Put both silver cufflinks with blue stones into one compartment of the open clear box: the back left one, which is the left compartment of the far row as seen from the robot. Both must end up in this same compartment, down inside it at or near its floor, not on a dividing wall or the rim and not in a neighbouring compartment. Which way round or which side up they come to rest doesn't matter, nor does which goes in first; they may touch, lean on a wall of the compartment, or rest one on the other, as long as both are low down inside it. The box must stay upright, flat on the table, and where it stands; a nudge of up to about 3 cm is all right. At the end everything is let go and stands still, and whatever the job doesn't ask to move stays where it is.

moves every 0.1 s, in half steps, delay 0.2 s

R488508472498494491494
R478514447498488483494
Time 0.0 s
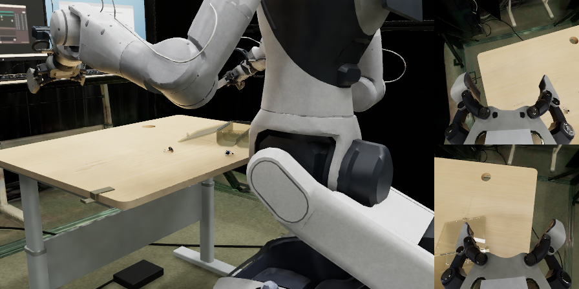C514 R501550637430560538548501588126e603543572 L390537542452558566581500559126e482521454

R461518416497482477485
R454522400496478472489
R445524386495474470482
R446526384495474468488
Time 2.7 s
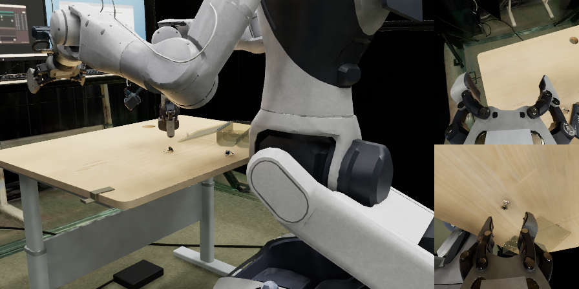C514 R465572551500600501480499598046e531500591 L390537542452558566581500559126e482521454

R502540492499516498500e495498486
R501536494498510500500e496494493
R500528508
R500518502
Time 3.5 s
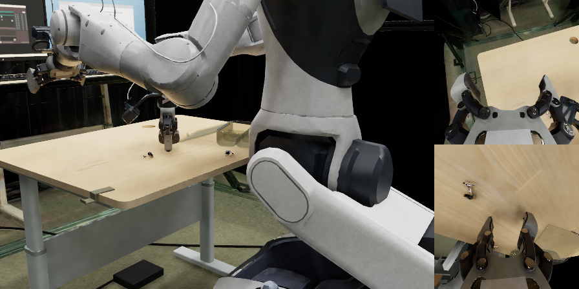C514 R464582551500600501492499600040e531502588 L390537542452558566581500559126e482521454

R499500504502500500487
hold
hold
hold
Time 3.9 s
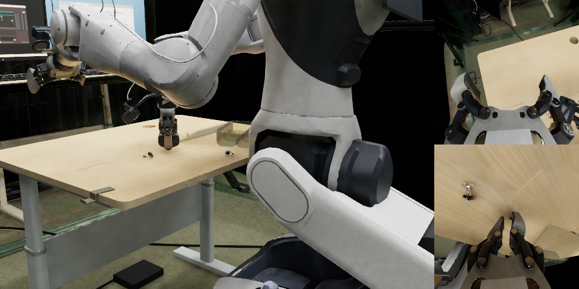C514 R464582551499600501492499600000e530501588 L390537542452558566581500559126e482521454

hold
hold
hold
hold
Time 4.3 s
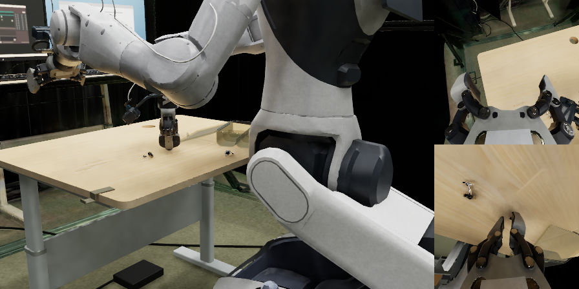C514 R464582550500600500492500600000e530501588 L390537542452558566581500559126e482521454

R496476499501506502514
R495452495501514506506
R475450469499520512519
R455462448499524514514
R452476437499522512526
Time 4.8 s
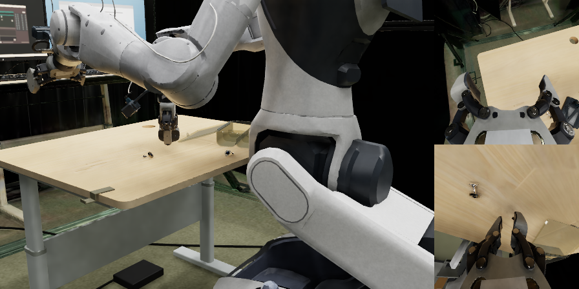C514 R463577549497600502499498600009e530499588 L390537542452558566581500559126e482521454

R458488444500520510518e480486438
R467494459500516508519e486488449
R472494473502512507511
R485498486501506502506
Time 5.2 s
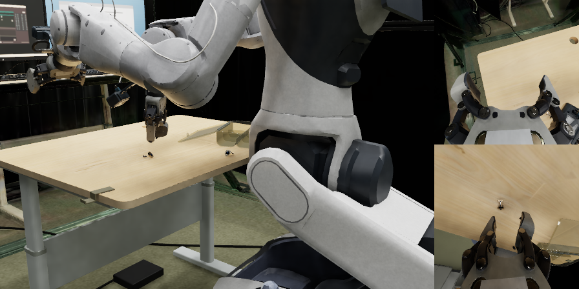C514 R454572538488599502515500599037e527497579 L390537542452558566581500559126e482521454

R498500493
hold
hold
hold
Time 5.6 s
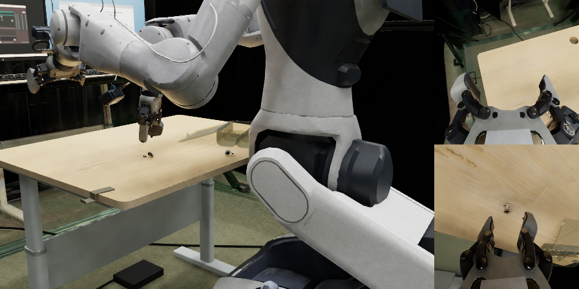C514 R451572535486599504518499598045e525496574 L390537542452558566581500559126e482521454

hold
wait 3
R502512499500498502500
R502524499499496504500
R502536499501496504500
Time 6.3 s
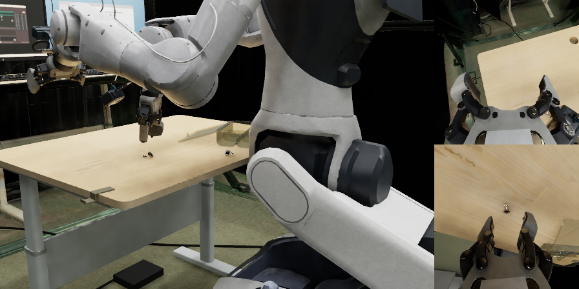C514 R452572535486599504518499598045e526496574 L390537542452558566581500559126e482521454

R502540500501496504500
R502534500
R501528502
R500520502
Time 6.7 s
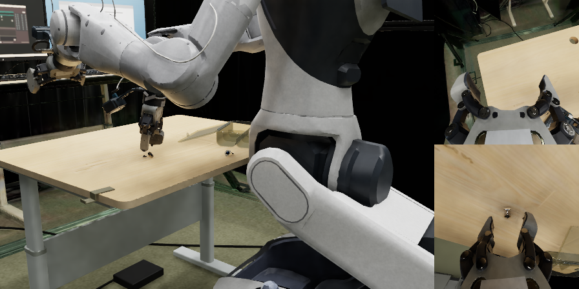C514 R452578535483599503515500599045e527499574 L390537542452558566581500559126e482521454

R500512500
R500506500502500500460
R500502500502500500460
R498500500500500500468
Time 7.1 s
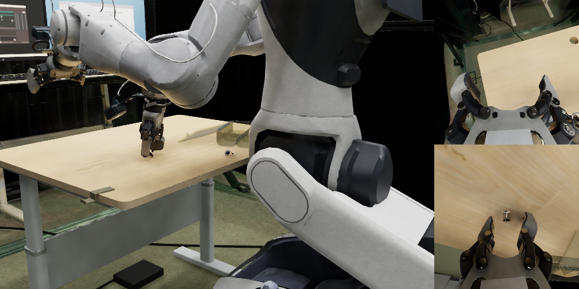C514 R452582536483599503515499599033e528501573 L390537542452558566581500559126e482521454

R498500500500502500486
R498500500500502500486
R500500500500500500486
hold
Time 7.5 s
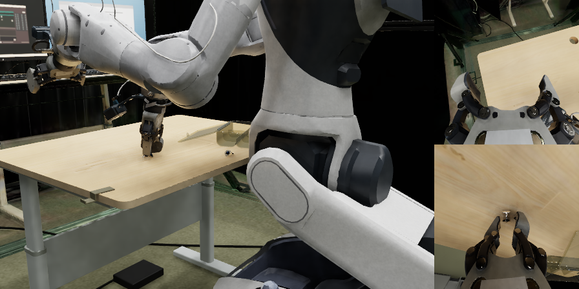C514 R452582535483599503516499599015e528501573 L390537542452558566581500559126e482521454

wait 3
R500470500496500501490
R502442500491498502490
R533434526489498503490
R567442547489498503490
R595462566491498502490
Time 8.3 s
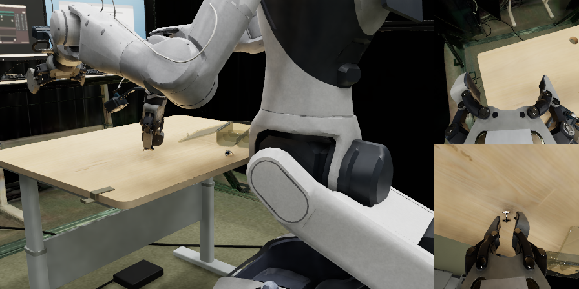C514 R454575536483599499515503599015e529500581 L390537542452558566581500559126e482521454

R606474565491496502490
R613482569494496501490
R613482571
R613482571498498501490
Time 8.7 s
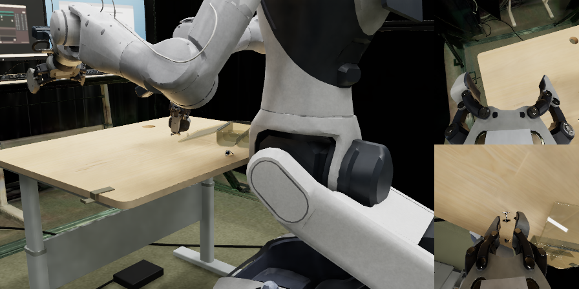C514 R472569549482598493514509599015e541501607 L390537542452558566581500559126e482521454

R612484573e614502583
R605486569e611498568
R597488557
R575490545
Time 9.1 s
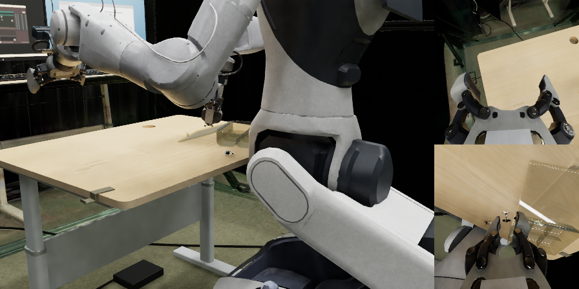C514 R497566566482598492514510599015e563501626 L390537542452558566581500559126e482521454

R559492535
R531494518
R509496504
hold
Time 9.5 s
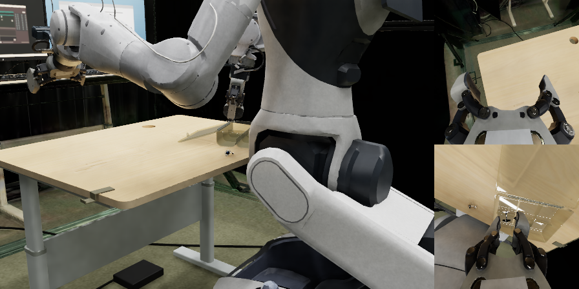C514 R509565574482598492513511599015e577499632 L390537542452558566581500559126e482521454

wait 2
R498510500
R500524500
R501536502498498500490
R504542501
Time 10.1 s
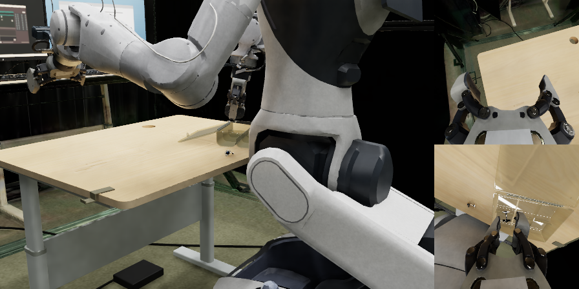C514 R509566574481598492513511599015e578500632 L390537542452558566581500559126e482521454

R503540503
R504536501
R502526500
R502518500
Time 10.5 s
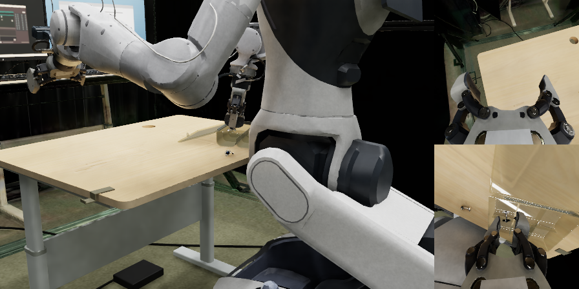C514 R509573574481598491512512599015e579503631 L390537542452558566581500559126e482521454

R502510500500500500514
R502504500500500500509
R502502500500500498507
hold
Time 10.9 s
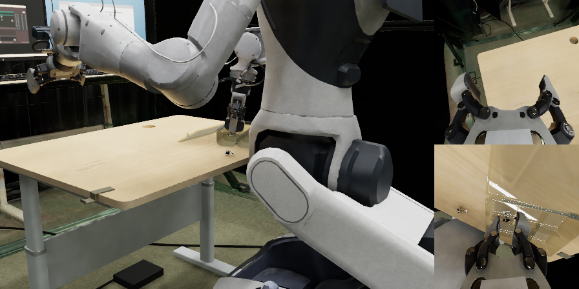C514 R509575574481598491512512599020e580504631 L390537542452558566581500559126e482521454

hold
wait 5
R500472500
R500444500
R492430484503484503500
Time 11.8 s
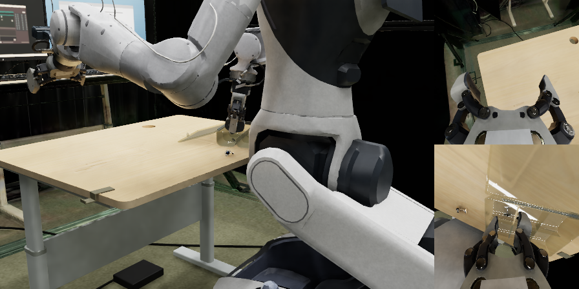C514 R510575574483598491512512599024e579503631 L390537542452558566581500559126e482521454

R491432471506468501500
R491466453507454498506
R490498448509448496506
R493518445510446494508
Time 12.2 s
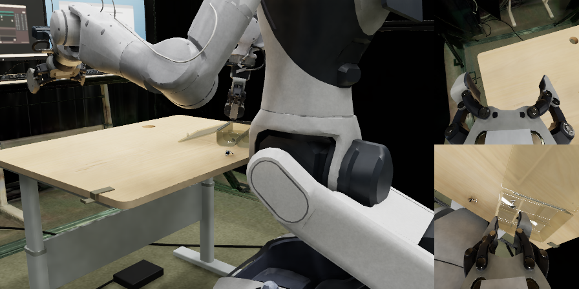C514 R509563568485598491493509599025e571497631 L390537542452558566581500559126e482521454

R493518445509446496505e419468470
R493520445509446496507e418462466
R489520450511444497505
R490520448512446495507
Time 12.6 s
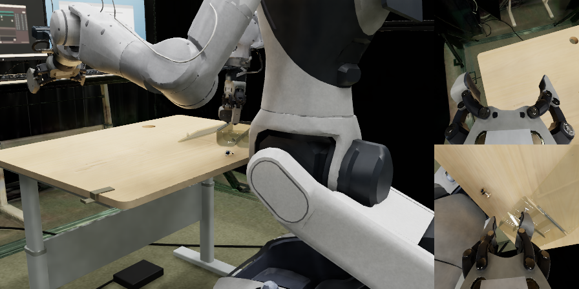C514 R508566558492599492460504592033e558493626 L390537542452558566581500559126e482521454

R492520447512448495505
R493518451509452496506e433466445
R494516457507458496500e440460448
R490512475507468498500
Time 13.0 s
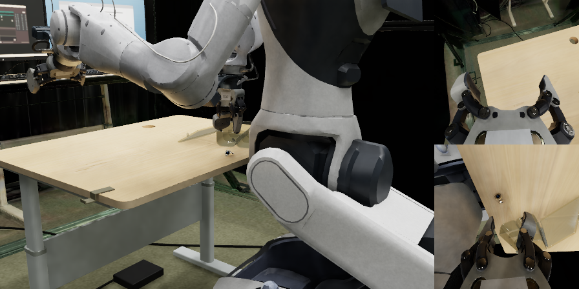C514 R506570547498600497429501570041e543490616 L390537542452558566581500559126e482521454

R493510480504476499500
R497504489502488500500e484482482
Re490482491
R497500503
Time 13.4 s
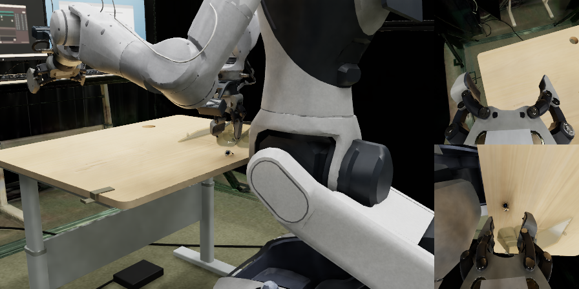C514 R505572541500600500415500553044e536485609 L390537542452558566581500559126e482521454

hold
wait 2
R500512498
R502524499500502500500
R504536499
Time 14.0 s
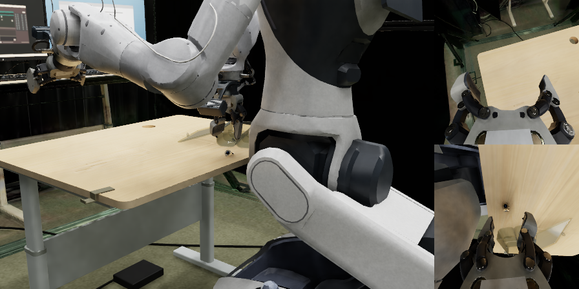C514 R504572541499600500415499553044e534483608 L390537542452558566581500559126e482521454

R505540497500504498500e493506488
R504534499e493502488
R501528502
R500520502
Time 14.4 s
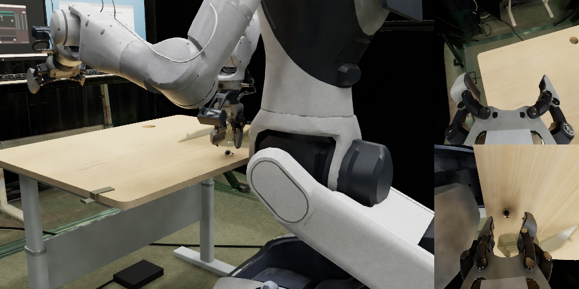C514 R505579540500600500416500554044e534485607 L390537542452558566581500559126e482521454

R502514499
R502506499500500500460
R502502499500498500460
R500502498498498500469
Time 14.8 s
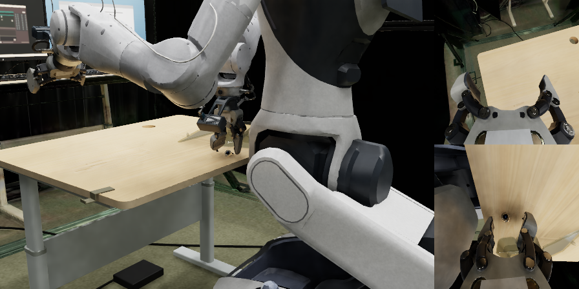C514 R505582541500600501416499555038e533486606 L390537542452558566581500559126e482521454

R502500499498500500486
R502500499500500500486
R502500499500500500486
hold
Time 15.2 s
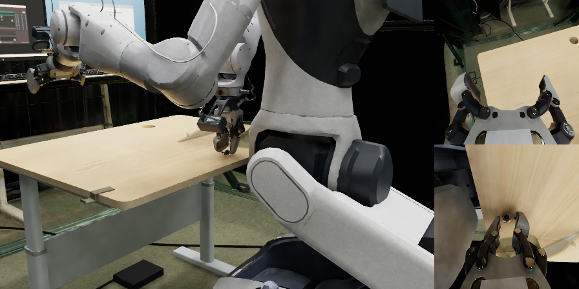C514 R505582541500600500416499555015e534486606 L390537542452558566581500559126e482521454

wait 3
R500476500499496504490
R500452500499492506490
R496434526495486511490
R497432553494480515490
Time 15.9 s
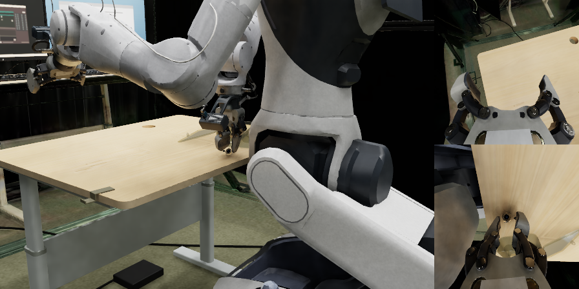C514 R506580541499600500415499553015e535484608 L390537542452558566581500559126e482521454

R502448587496480517490
R506462602496480517490
R512476604497484514490
R511478591497486512490
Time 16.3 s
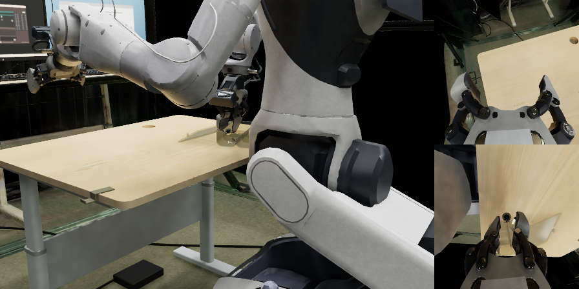C514 R506569552489599495409491541015e544475619 L390537542452558566581500559126e482521454

R508484570498490508490e575488545
R505486557499492506490e564496534
R502492527497496503490
R500496508
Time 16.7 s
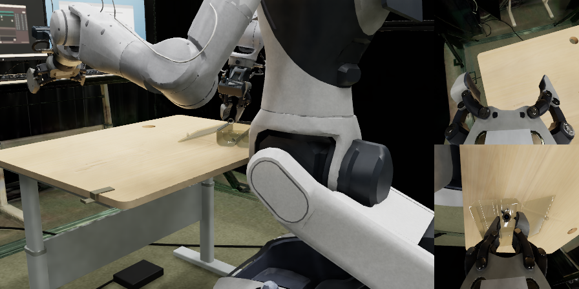C514 R508565569482598492406486532015e559469631 L390537542452558566581500559126e482521454

hold
hold
hold
hold
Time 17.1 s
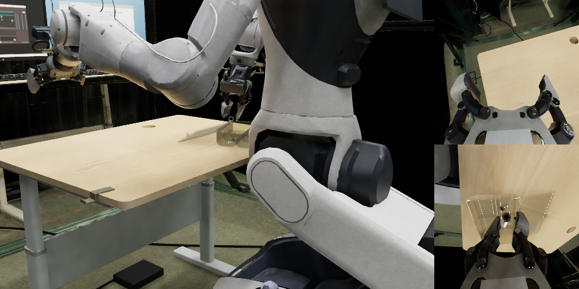C514 R508564571481598491406485531015e563470633 L390537542452558566581500559126e482521454

R498512501
R498528501500502500490
R500542500
R500546498500504500490
R502542499
R502538499
